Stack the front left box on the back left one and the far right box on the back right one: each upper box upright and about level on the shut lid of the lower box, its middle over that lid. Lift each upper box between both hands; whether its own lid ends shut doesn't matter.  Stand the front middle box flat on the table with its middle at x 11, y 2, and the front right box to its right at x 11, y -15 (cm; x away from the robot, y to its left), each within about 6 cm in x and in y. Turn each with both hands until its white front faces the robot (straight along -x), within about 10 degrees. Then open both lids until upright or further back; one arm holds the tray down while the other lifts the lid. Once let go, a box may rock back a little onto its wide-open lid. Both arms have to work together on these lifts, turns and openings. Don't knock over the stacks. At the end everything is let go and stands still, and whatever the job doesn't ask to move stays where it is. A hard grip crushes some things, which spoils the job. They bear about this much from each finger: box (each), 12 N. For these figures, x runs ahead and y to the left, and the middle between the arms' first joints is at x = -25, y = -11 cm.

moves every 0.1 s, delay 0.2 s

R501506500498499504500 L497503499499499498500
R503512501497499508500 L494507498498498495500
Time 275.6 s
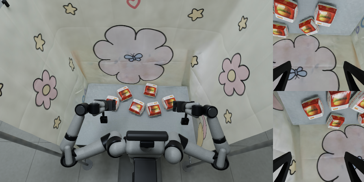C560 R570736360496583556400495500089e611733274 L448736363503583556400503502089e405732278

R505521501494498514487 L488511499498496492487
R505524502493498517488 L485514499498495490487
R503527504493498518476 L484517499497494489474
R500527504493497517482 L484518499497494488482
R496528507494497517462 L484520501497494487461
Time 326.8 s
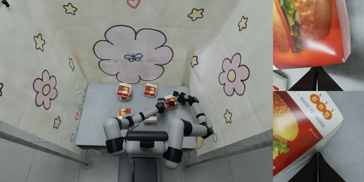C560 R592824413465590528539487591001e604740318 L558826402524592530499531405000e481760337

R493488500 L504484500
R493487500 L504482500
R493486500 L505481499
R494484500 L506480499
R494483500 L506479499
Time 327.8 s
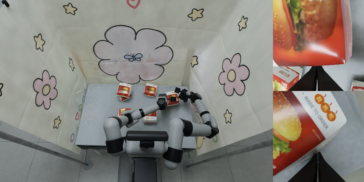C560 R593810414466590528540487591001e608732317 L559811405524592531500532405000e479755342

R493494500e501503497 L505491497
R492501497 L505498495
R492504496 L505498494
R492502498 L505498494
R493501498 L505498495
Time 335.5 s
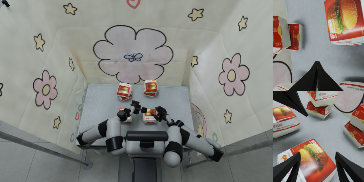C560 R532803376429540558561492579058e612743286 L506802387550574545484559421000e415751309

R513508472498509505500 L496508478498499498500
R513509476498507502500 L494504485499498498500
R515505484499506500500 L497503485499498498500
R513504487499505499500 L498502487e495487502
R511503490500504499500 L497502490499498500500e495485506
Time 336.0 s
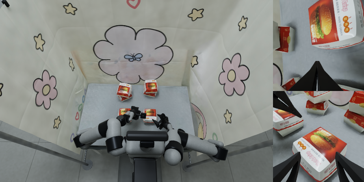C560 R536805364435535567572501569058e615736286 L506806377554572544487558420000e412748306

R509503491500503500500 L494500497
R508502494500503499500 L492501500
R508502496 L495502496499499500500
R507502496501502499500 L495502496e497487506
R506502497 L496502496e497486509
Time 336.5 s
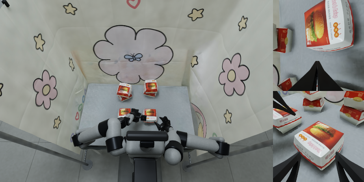C560 R540806360439536571576503565058e616730290 L507806372554572544489557419000e410744306

R507502496500502499500 L495501500
R508502497 L493501501
R506502499e499497497 L495503499
R505501501e498500495 L495502499e499491506
R504497509504500498500 L496501500e499492506
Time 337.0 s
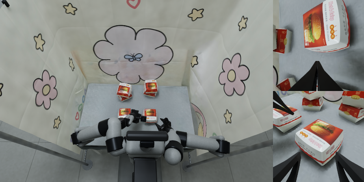C560 R541807356440536572578505563058e616729292 L507805370555571543490557419000e410741308

R505495511504500498500 L495501504
R504501503 L495501504
R504502502 L495502503
R503501501 L496501503
R502500501 L497501502
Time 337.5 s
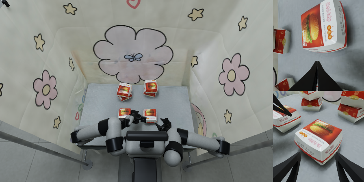C560 R541806357441535572578504562058e616729291 L507806369555572543490557418000e410739309

L498500502
hold
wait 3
R500512502 L500512500500499499500
R499524503 L501523500
R497534501 L505533497498500499500
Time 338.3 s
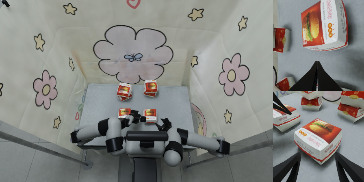C560 R542807358441535573578502562058e616730290 L505807370554572544490557418000e410740309

R495532500498501501500 L509530496497500498500
R497527501 L507525499
R496520504498500500500 L508519499499500498500
R496516505 L508515499498500497500
R495511506 L507511499
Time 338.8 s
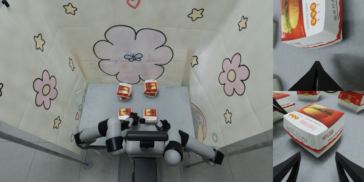C560 R542822359442537573579502562058e611744280 L505821370553574542492554416000e413746308

R496507508 L507507498
R496504508 L509504497
R496501507 L509501499
R496501505 L508500498
R496501503 L508500497
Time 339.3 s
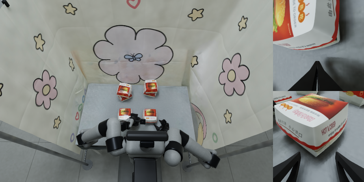C560 R541827361442538572579503562058e607750277 L506826370553574542494553415000e415750308

R494500503 L508500497
R493500504e495508494 L509500497
R493500504e494508494 L509500497
R494499501 L507500497
R493499498 L506501496
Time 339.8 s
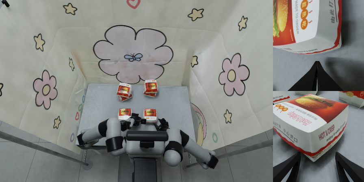C560 R540827364443538572579501562058e606753277 L508826371554573542494553416000e416751308

R495499498 L505501496
R495499498 L505501496
R495499498 L504501496
R495499498 L504501496
R496499498 L504501496
R497500498 L503501496
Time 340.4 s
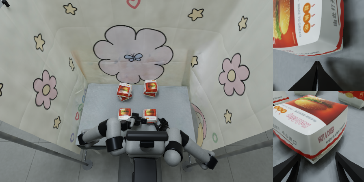C560 R540827365443538573579501562058e605754276 L508826371554572543494554416000e416752309

R498500499 L501501498
hold
hold
R498500500 L502500500
R496500500 L504500500
R494500500 L507500500
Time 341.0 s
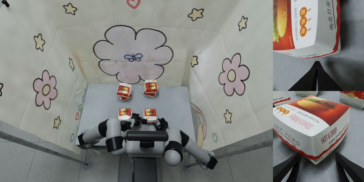C560 R539827364442538572578502562058e605754276 L509826370555573542494553416000e417752308

R494499501 L507501499
R495499501 L506500500
R497499501 L504500500
R498499501 L503500499
R498499501 L503499499
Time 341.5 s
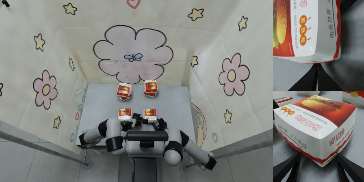C560 R536827364442538572578503562058e604755275 L511826371554573542494554416000e418754309

L503499499
L503499499
L503499499
L503499499
L503499499
L503499499
R499499500500501500500 L503499499
R499499500500502500500 L503499499
R498499501500503500500 L503499499
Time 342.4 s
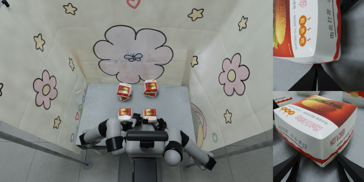C560 R536827364442538572579502562059e603756275 L511826371554573542494553416000e418754309

R498499501500504501500 L503499499
R498498500497503503500 L503499499
R498498498494501505500 L502499499
R498497498493499506500 L502499499
R498498497493498506500 L502499499
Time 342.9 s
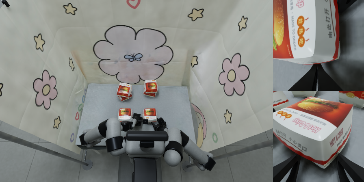C560 R536827365445539574582505558059e603756275 L511826371554573542494553416000e418754309

R498497498493498506500
R498497499492499506500
R498497499492499506500
R498496499492499507500
R498495499491500508500
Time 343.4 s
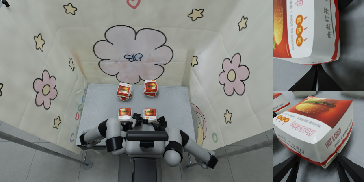C560 R536826364441542569580521556059e606753277 L511827371554573542494553416000e418754309

R498495500490500508500
R498495500490500509500
R498494500489501510500
R498494500489501511500
R498494501489501511500
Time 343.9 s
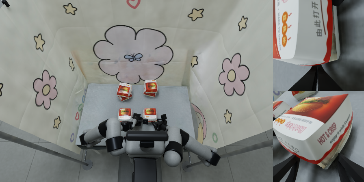C560 R536824364435544563576541550060e608749281 L511827371553573542494553416000e418754309

R498494501489501511505
R498495500489502511505
R499495500489503511505
R499495500489503511500
R499495501490504511508 L502499499
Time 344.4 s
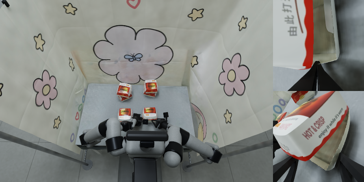C560 R535822365430542558568564537065e610746284 L511827371553573542494553416000e418754309

R499495501491506510507
R499497500495504506500
R499496500495504506510
R498494501494507508510
R499495501496506507506
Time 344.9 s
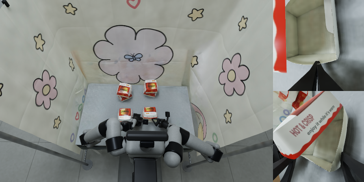C560 R536820366428539558560577522076e611744285 L511827370553573542494553416000e418754309

R499497500498502503500e501496504
R498499499e501496504
R499498501
R499498501
hold
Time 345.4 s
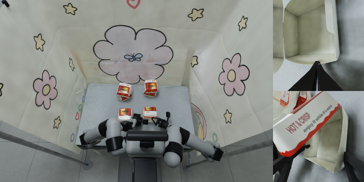C560 R535819366429537560556582515084e611743286 L511827370553573542494553416000e418754309

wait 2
R500501500 L499501500
R501503500 L498503500
R502504500 L498504500
R504503500 L495504501
R505504500 L493503501
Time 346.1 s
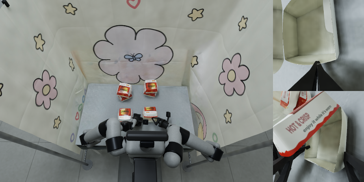C560 R536819367429537560555582515084e611743286 L511827370554573542493553416000e418754309

R506504500 L493503501
R505504500 L493503502
R505504500 L493502503
R505504499 L493502503
R505504499 L493503503
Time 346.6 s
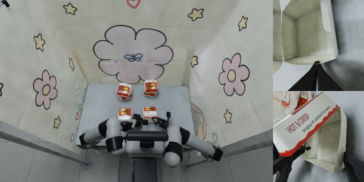C560 R536819367428535560554583516084e611743286 L512827369555573541493553415000e418754309

R504504500 L495502503
R504503500 L496501503
R503502500 L496501503
R503502501 L496501502
R502502501 L497501502
R502501501 L498501501
hold
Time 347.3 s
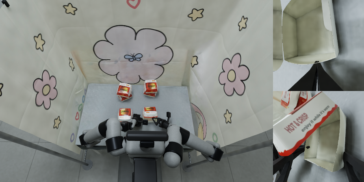C560 R536820366428536560554583516084e611743286 L511827369555573541493553416000e418754308

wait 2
R500500500 L496499500
L493497499
R500501500500500498500 L492488494500500499500
R500503500 L494479490500501497500
R502503500501501493500 L503475487501503494500
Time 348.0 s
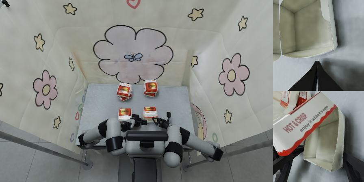C560 R537820366429536560555582515084e611743286 L508828369554574541493553415000e417752308

R503502499501501489500 L508477486501504494500
R503498499501500485500 L517484489501504493500
R504498498501500484500 L522491492500503493500
R502498498501500489500 L517496495500502495500
R501498499501500493500 L516501496500501496500
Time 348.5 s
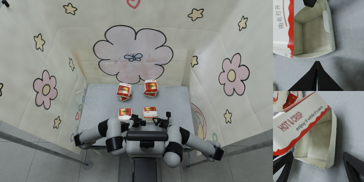C560 R539821366437549561569571514084e612742286 L510819365561568541495555417000e413747306

R500499499501500494500 L512506498
R499498499500500496500 L512505498
R498498499e501494507 L510503499
R498499499e501494508 L508505498
R502499503 L506505497e504503504
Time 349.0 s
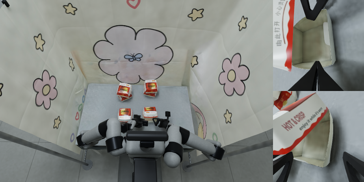C560 R539821366443555561576563514084e613740287 L515820365564565540497555416000e415751307

R503498504 L506504497e503502504
L505503499
L505504500
L503503498
L502502498
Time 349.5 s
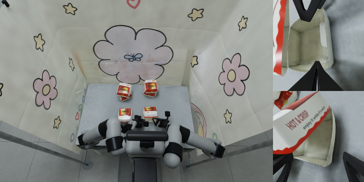C560 R540820366443555561577563515084e613739289 L516822365564565541497555417000e417752307

L501502498
L501502498
L501502498
L501502498
L501502498
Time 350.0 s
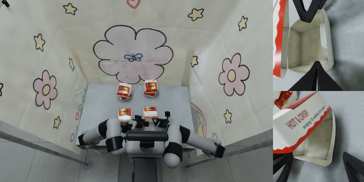C560 R539821366443555561577563515084e613738289 L517822365565565541497555417000e417753307

L501502498
R500496502500500500506 L500501498
R500492504499500500506 L500501498
R500484510498500500500 L501501498
R499478514497499500500
R499475519496498499500
R500475523496498499500
R500477529497499499500
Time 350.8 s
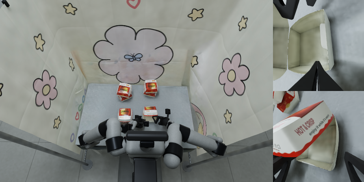C560 R539815369443558559577563513089e614735292 L517822365565565541497555417000e417753308

R499479530496499500500e497496517
R499484532496500500500e495501518
R501487532497500499500
R499491523
R498495517498500501500
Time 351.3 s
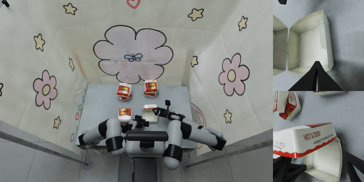C560 R540806382443563553577563509089e613732299 L517822365565565540497555417000e417753308

R500499515
R500497517498500500500
R499496515e496499512
R499497509e498495510
R499498507
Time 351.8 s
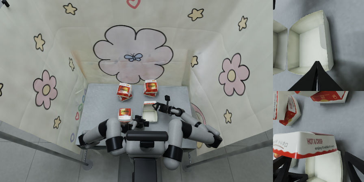C560 R540805390443565550577563507089e611736304 L517822365565565540497555417000e417753308

R499498508499501501500
R498500507
R497500506
R499501506498499501500e497497508
R500501506e498494509
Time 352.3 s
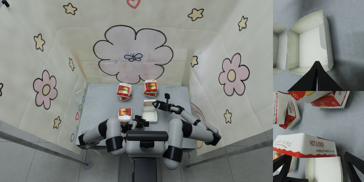C560 R540804394443565550577563506089e610736307 L517822365565565540497555417000e417753308

R499498505
R496496502
R496500499
R497500498
R497500498
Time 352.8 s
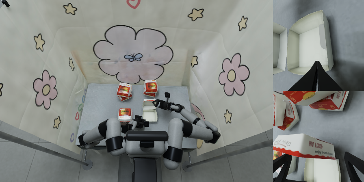C560 R541804396443566550578562506089e609735310 L517822365565565540497555417000e417753307

R498500499
R498500499
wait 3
R501500497 L499497500
R503500494 L498494500
R506499490 L498489500
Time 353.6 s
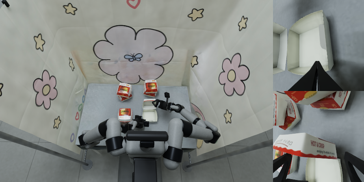C560 R540804396442565549577563506089e609734309 L517822365565565540497555417000e417753307

R507499487 L495486501
R510498485 L493479505
R513497484e508475493 L493474507
R516491483502499498500e508467492 L490466507501499498500
R520484486503497497500 L487461506500498497500
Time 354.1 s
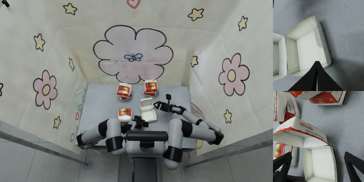C560 R543804390442565548577564506089e612729306 L515819363565566539496554416000e415749307

R515483495504498497500 L489469508502498498500
R504489497507494494500 L488480509501495495500
R492490496510488493500 L487482511500493491500e492480503
R485491495511486492485 L487484511500492488510e493480503
R485495495511487491485 L487489512501492489510
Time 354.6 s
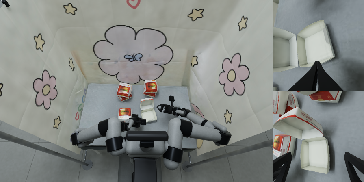C560 R548799384442566548580558516089e615718303 L511809362567563538502550413000e409741306

R481497495511486492460 L484495511499492490529
R480498496510486492466 L485495510499492489524
R479499496510486492460 L484495511499491489534
R478499495511486492469 L484497509498491490522
R477500495511486492474e496507507 L482496509499491490517
